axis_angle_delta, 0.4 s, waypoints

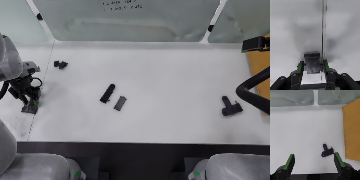R 351 -365 404, 48 1 -88, -1 -100 -1, 90. L 330 523 19, -38 2 -92, -5 -100 0, 49. Camera 3 2 849, 43 1 -90, 0 -100 -1

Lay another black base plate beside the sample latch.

left position: 0.1 0.1 -0.3; rotation: 0.97 -0.17 -0.16 0.6
